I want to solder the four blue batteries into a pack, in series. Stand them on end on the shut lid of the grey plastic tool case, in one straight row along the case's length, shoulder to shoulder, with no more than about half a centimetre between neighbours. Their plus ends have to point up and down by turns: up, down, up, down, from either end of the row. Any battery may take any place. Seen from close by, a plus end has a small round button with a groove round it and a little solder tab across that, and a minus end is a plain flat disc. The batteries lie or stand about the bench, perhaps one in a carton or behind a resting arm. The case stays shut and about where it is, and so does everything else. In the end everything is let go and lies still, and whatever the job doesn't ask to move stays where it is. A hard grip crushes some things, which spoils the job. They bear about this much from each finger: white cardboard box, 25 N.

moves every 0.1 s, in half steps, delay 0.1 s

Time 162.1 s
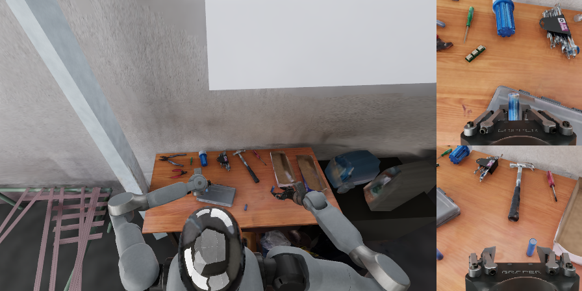C549 R585786402464574557584499555062e636708276 L478796416510582556599485505017e391717335

R557548568481484489484e473572594 L550484468564532492490e463546438
R529534553491492495490 L548484471562532494490e474552442
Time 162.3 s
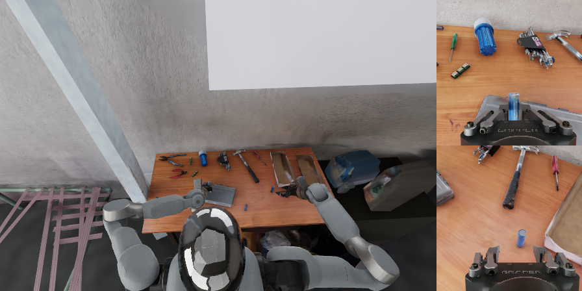C549 R591792407464580548579499561050e635712284 L483793415519565574598483490017e386720329

R510524530496498500500 L544490473562530494490
R500516507 L545492476564528495490
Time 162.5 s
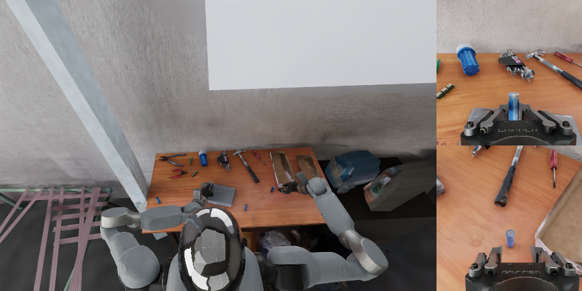C549 R594794412464582545578500563044e633717290 L488790413530544585595485474017e384725323

R500506504 L540500480564526495490
L530522486551522496490e528566473
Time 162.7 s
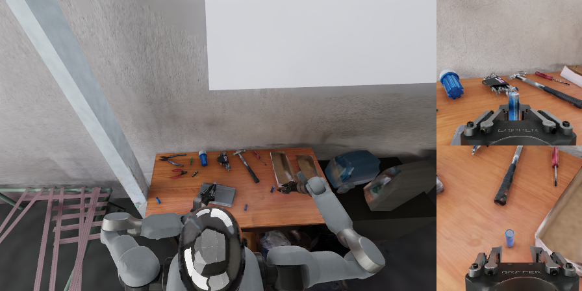C549 R594796412463582544577500563044e632718292 L494787410540521589592491461017e384730320

Re506482501 L516544493540516499490e535570470
Re508478502 L498542503522506499490
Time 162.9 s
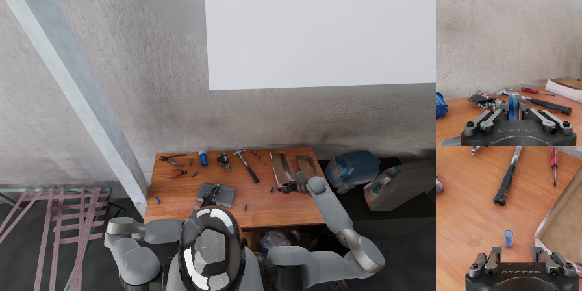C549 R593796412463582544577501563044e632717292 L498789408548504588588497453017e387736318

R504500498 L493534507
L496512507
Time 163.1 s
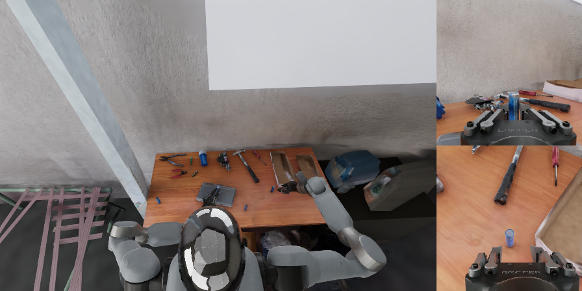C549 R594796412463582544577500564044e633716292 L497794408549499587587499451017e390740316

Le502510489
Le500508488
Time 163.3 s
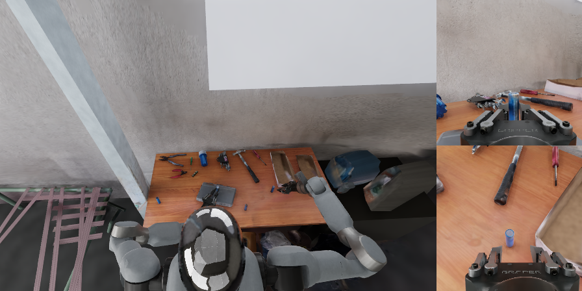C549 R594796412463582544577500563044e633716292 L497795409549499587587500451017e390741316

hold
hold
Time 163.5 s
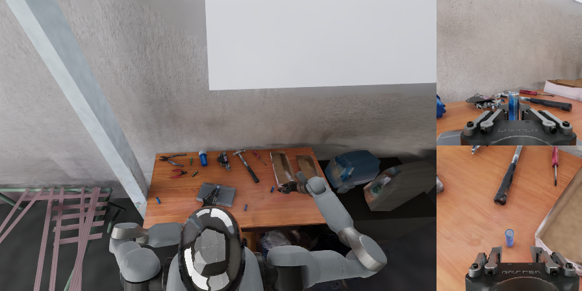C549 R594796412463582544577500563044e633715292 L497795409549499587587499451017e390742315

hold
hold
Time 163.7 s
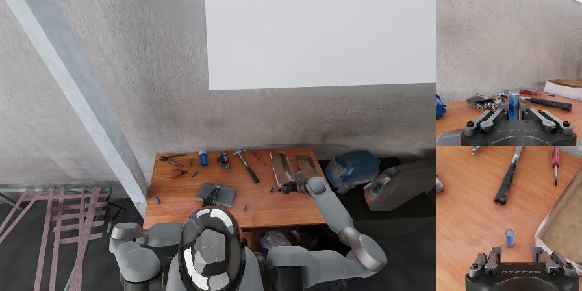C549 R594796412463582544577500563044e633715292 L497795409549499587587499451017e390742315

hold
L498504499
L498508496
L498510496
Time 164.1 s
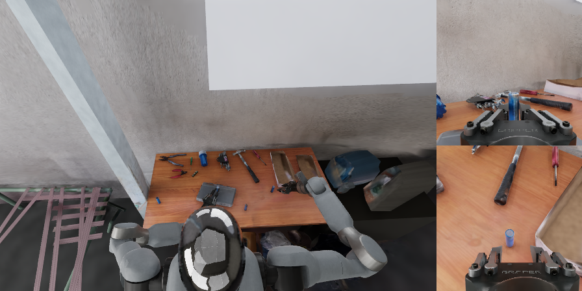C549 R594796412463582544577500563044e633715292 L497795409549499587587500451017e390742315

L499508497e499516478
L502506497e501520475
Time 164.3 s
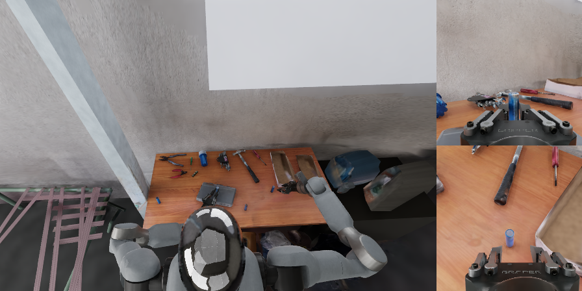C549 R594796412463582544577500563044e633715292 L497796409549499587587500451017e390743314

L498506499
L499506502
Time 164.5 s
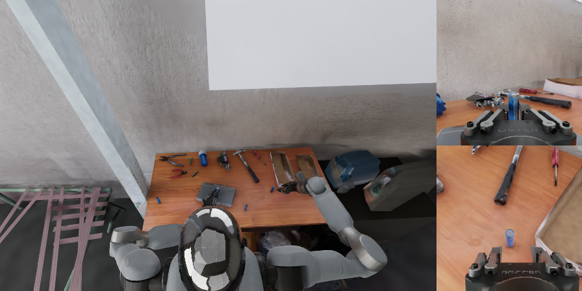C549 R594796412463582544577500563044e633715292 L497796408549499587587500451017e390744312

L500506500
L500500500
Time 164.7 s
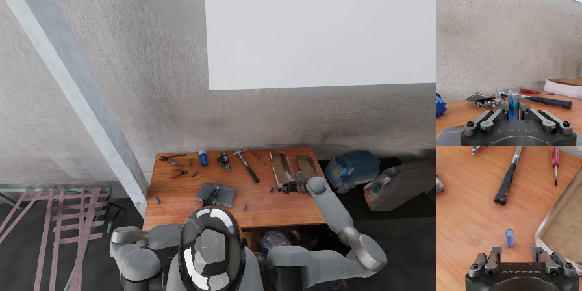C549 R594796412463582544577500563044e633715292 L497796409549499587587500451017e390745312

hold
hold
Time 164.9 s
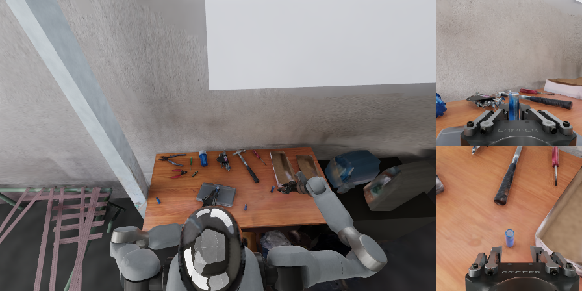C549 R594796412463582544577500563044e633715292 L497796409549499587587500451017e391745312

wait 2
R495504501 L500500500500500500515
R486508503 L500500500500500500515
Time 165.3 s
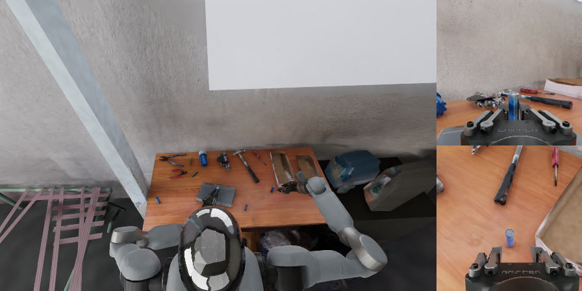C549 R594796412464582544577500563044e633715292 L497796409549499587587500451017e390745312

R472522511 L500500500500500500513
R463536515 L500500500500500500505e502512482
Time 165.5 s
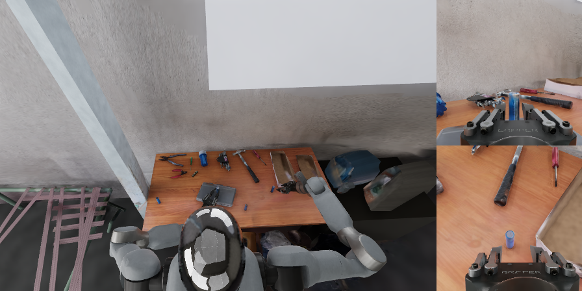C549 R592797413464582544577500563044e633716293 L497796409549499587587500451028e390745311

R465546519500500500493e484526526 Le501514479
R475548522500500500493e484524530
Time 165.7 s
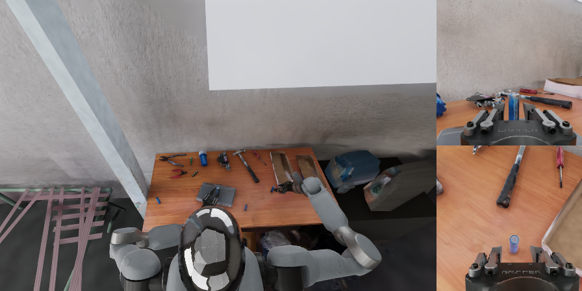C549 R589800415464582544577500563044e631719295 L497796409549499587587500451030e390745310

R482536517500500500490
R490526513500500500493
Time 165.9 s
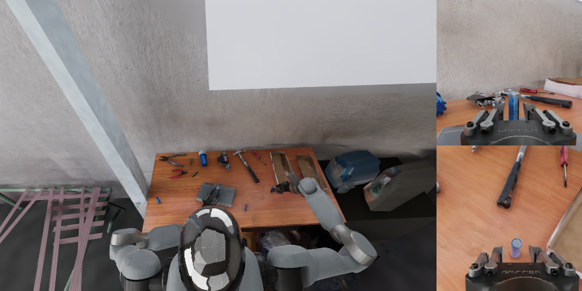C549 R586805417463582544577500564039e630721298 L497796408549499587587500451031e390746310

R496512507500500500462 Le501514479
R499506502500500500465 Le502516478
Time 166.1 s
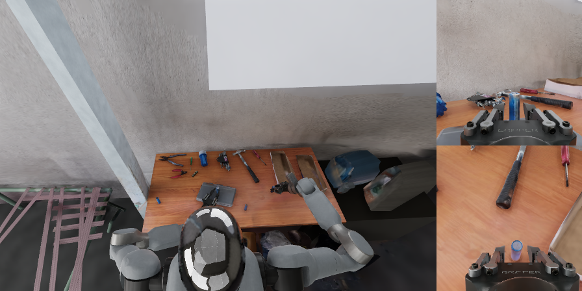C549 R585806418464582545577500564030e629723299 L497796409549499587587500451031e390746309

R500502500500500500476e504490505
R500502500500500500483e504490505
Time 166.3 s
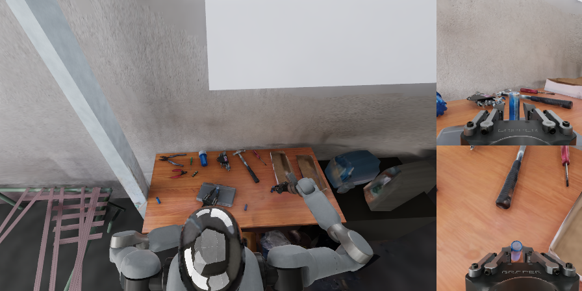C549 R585807418463582545577500563017e629723299 L497796409549499587587500451031e390747307

R503502499498500499483
R503502499498500499483
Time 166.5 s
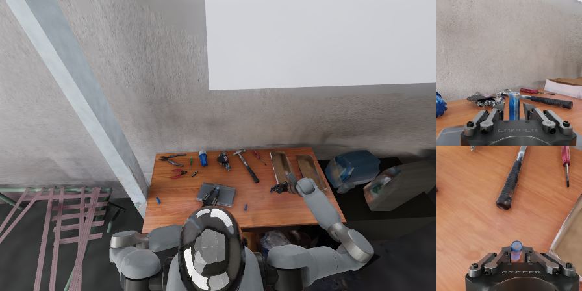C549 R585807418463582545577500564017e629722299 L497796409549499587587500451031e390747307

hold
hold
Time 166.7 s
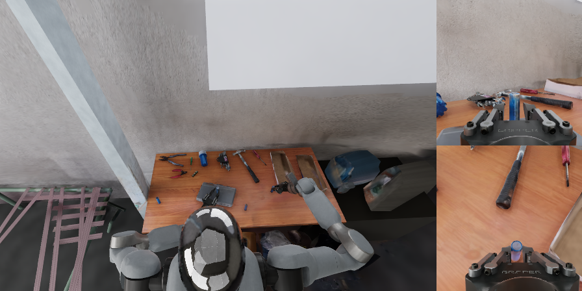C549 R585807418463582544577500564017e629722299 L497796409549499587587500451031e390748307

hold
hold
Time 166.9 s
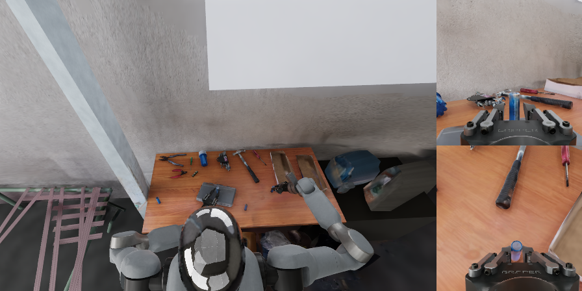C549 R585807418464582544577500564017e629722300 L497796409549499587587500451031e390748307

R498488499 L494500487
R498474499 L487500476
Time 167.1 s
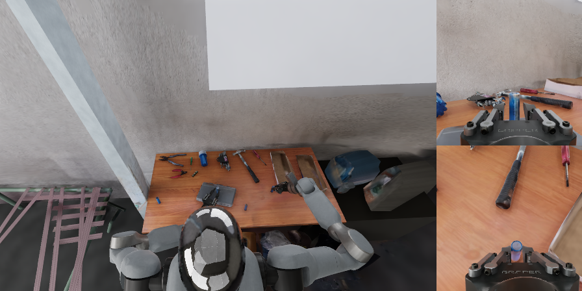C549 R585807418464582544577500564017e629722300 L497796408549499587587500451031e390748306

R473442498502494501490 L457500455495498501500
R451418496502488501490 L435500441490498505500e439472439
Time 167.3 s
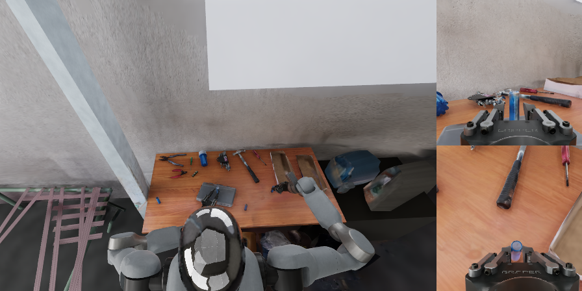C549 R585804417464583543577500564017e630720299 L494796405549499587587500451031e387746304

R406420492503480502490 L405498449480498509500e417446428
R378438489503474499490e497490528 L389488460473496509500
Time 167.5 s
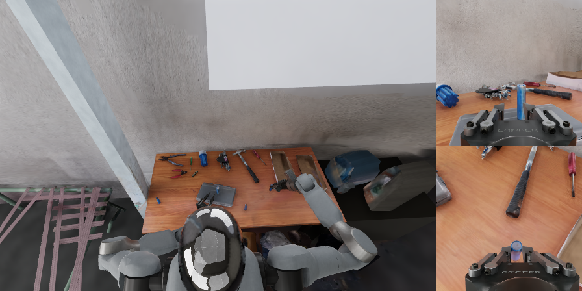C549 R579797416462582542574501567017e630719300 L486798399548506588588500452031e380742298

R354464481502470501490e487502541 L379478475471494513500
R351478479502468501490 L388480476468496513500
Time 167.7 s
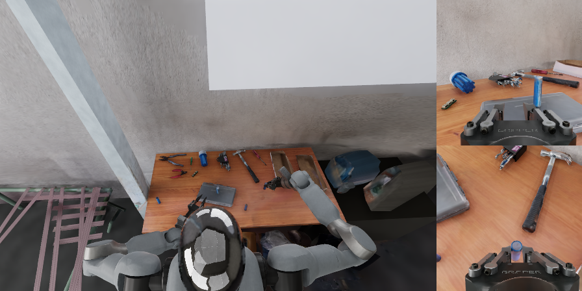C549 R567792415458582539568500573017e629718303 L472798396545518587589499454031e371733292

R352490477502468501490 L388478483467496512506e439398446
R354492478502466501490 L387480485466494514506e451402446
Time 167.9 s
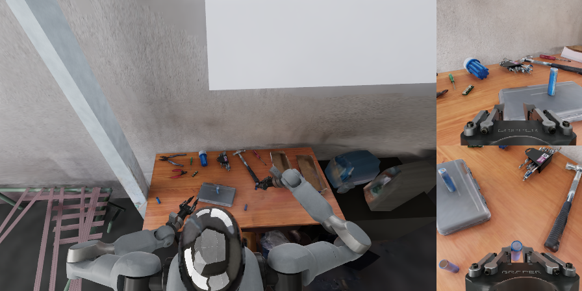C549 R552791413454582534560500580017e627719308 L460797394542531585590498456031e364722288

R355494480500468500490 L386482487465494516506
R355494480500470500490e463486580 L387482489466496517500
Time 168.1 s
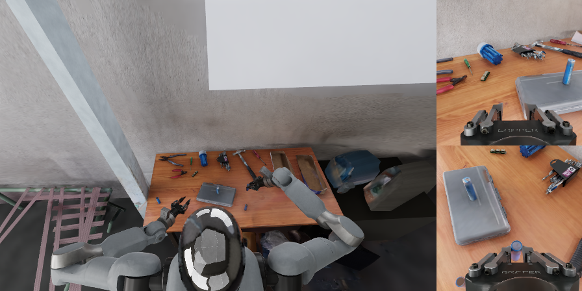C549 R538791411450582529550500586017e624719315 L448796392538545581591498458036e359712282

R355496480502474501490 L380480492468494518500
R354498478502476501490 L379486491467494515500
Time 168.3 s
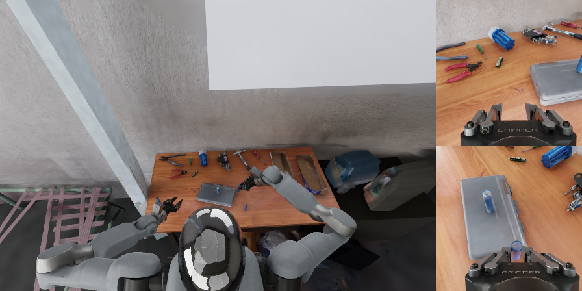C549 R524791409448582524542500591017e620718323 L435795390533558574592498460037e356703279

R391514487500484500490e452488567 L376486492468494513500
R429528501500492500490 L366488497472494516500
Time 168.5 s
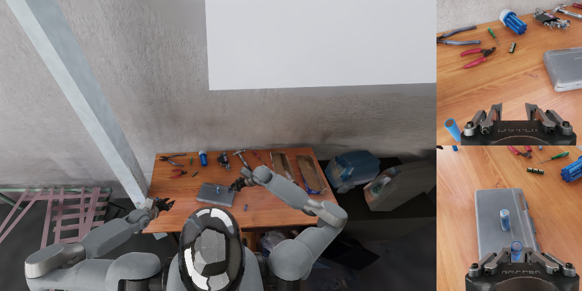C549 R510791407446582520535500594017e615717330 L424794388529569567592498462037e355696275

R470530507 L376494499477494514506
R479518504 L389498502482494510506
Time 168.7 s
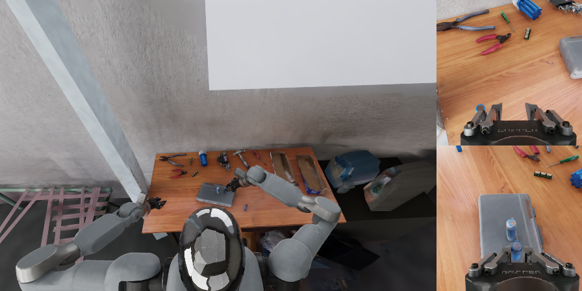C549 R504794407446582519533500594017e612718334 L411794387525577560593499463038e355692273

R492506502e497480512 L430510504490496505505
Re502470513 L459516510495496504500
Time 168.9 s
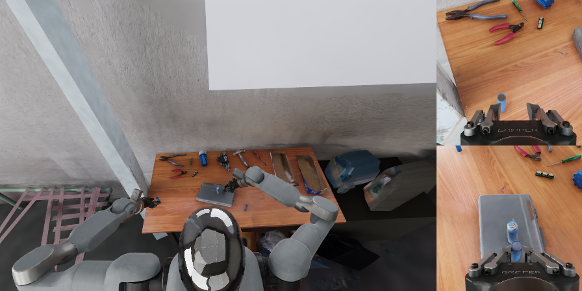C549 R503796407446582519533501594017e610718335 L402794387521580555593499465042e355691272

R502496504 L488514504
L495504501
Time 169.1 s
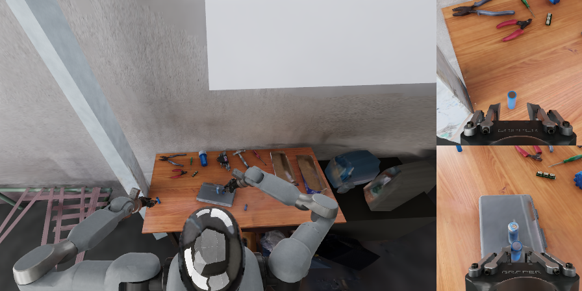C549 R502796407446582519533500594017e610715336 L399795388520582554594500465043e355691272

hold
hold
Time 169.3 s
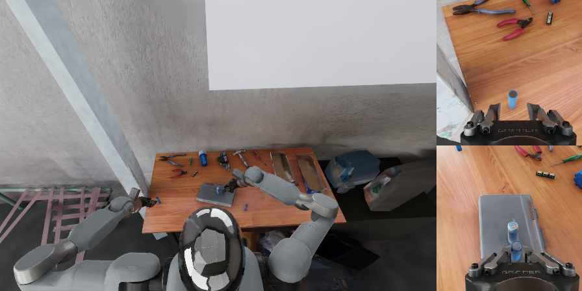C549 R503796407446582519533500594017e610715336 L399796388520582554594500466043e355692273

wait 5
R494502499
R487502499
R487504499498500499490
R485504498e490476520
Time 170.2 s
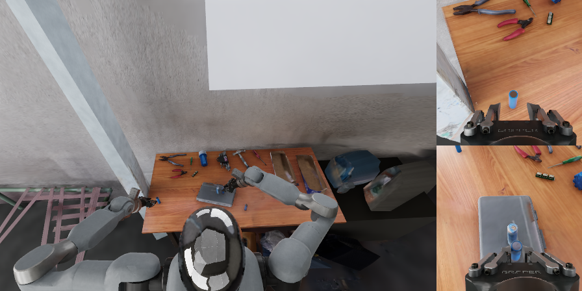C549 R502796407446582519533500594017e610715337 L398796388520582554594500466043e355692273

R486504501e491470523
R492504502
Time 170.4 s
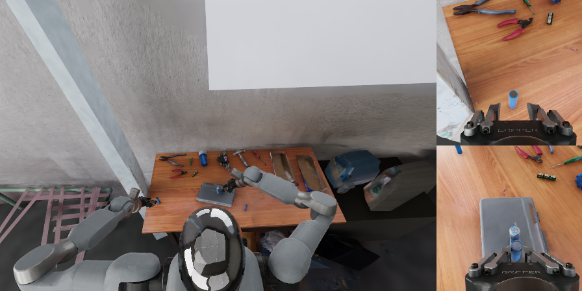C549 R500796407445582518534501594017e609713339 L398796388520582554594500466043e355692273

R496506500
R497506501
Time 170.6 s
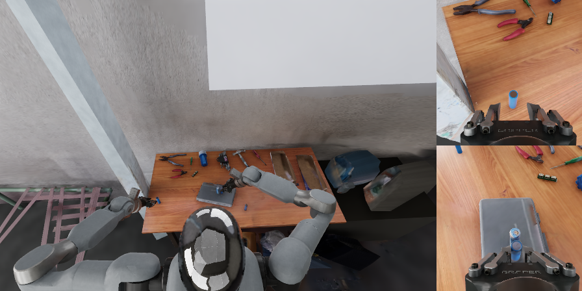C549 R499796407446582518533501594017e609711340 L398796388520582554594500466043e355692273

R497506501e496474514
R498508499e495466516
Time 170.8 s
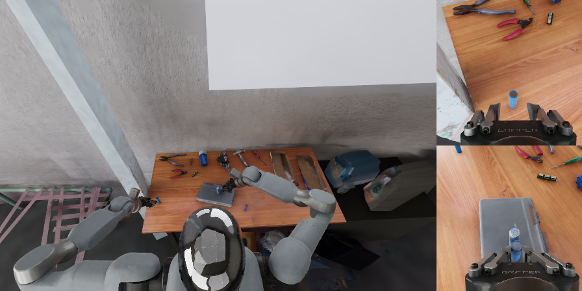C549 R499796407446582518533501594017e608711340 L398796388520582554594500466043e355692273

R502508501
R500508500
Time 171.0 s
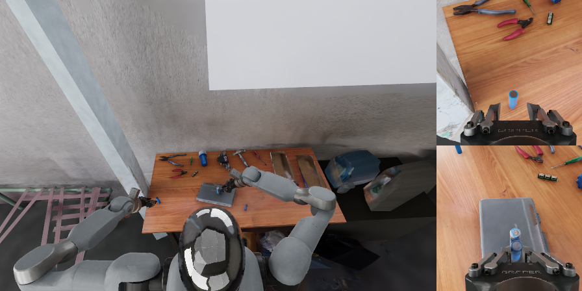C549 R499797407446582518533501594017e608708341 L398796388520582554594500466043e355692273

R498506499
R498506499e494476513
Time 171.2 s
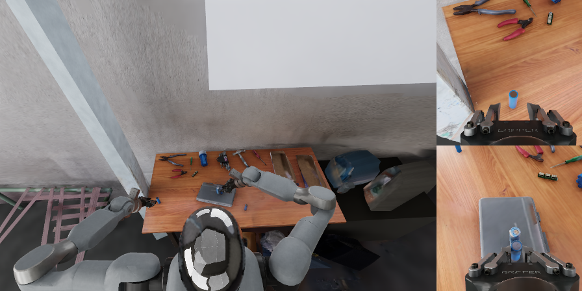C549 R499797407446582518533501594017e608707342 L398796388520582554594500466043e355692273

R498508499e493470515
R500500500500500500490
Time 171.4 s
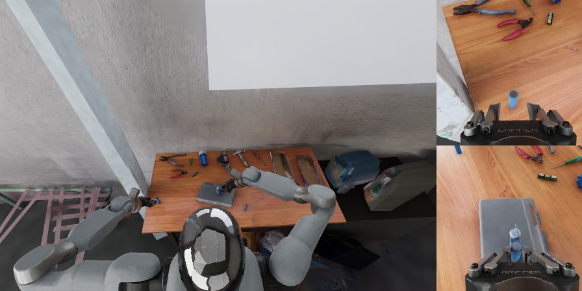C549 R499797407445582519534501594017e608705343 L398796388520582554594500466043e355692273

hold
hold
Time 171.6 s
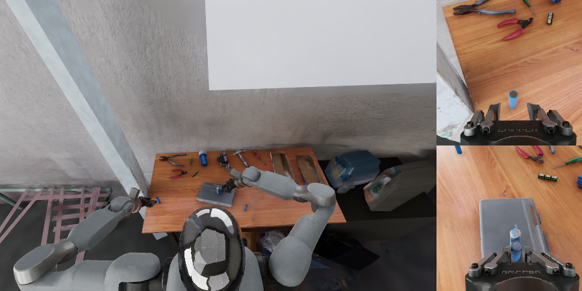C549 R499797407445582518534501594017e607704343 L398796388520582554594500466043e355692273

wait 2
R500502500500500500514 L502506504
R500500500500500500514 L504512509
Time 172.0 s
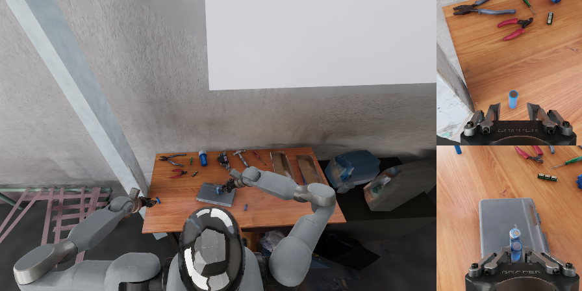C549 R499797407445581519534501594018e607704343 L398796388520582554594500466043e355692273

R500500500500500500512 L508526517
R500502500500500500505e494476510 L507536523
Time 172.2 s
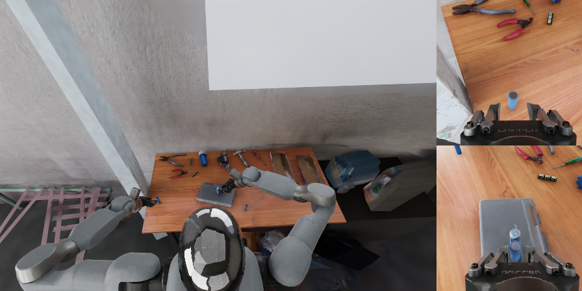C549 R499797408445581519534501594027e607703343 L399797389520582554594500466043e355693274

Re493470512 L509540524500500500495
L506540525502500501495
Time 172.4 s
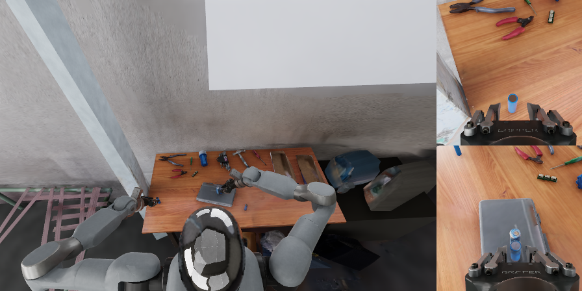C549 R499797407445581519534502594029e607702344 L400801392520582554594500465043e355697277

L505530519502500501491
L503522511500500500493
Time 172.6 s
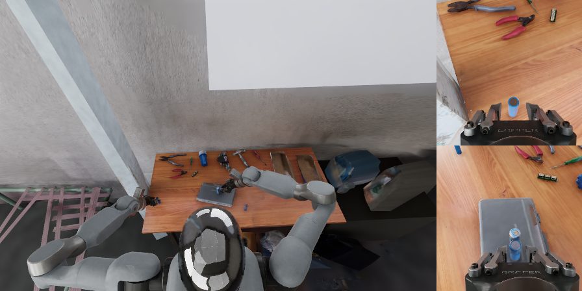C549 R499797408445581519534501594029e607701344 L401804394520581555594500465039e356700279

Re493472512 L499510506500500500463
Re492468514 L501504503500500500466
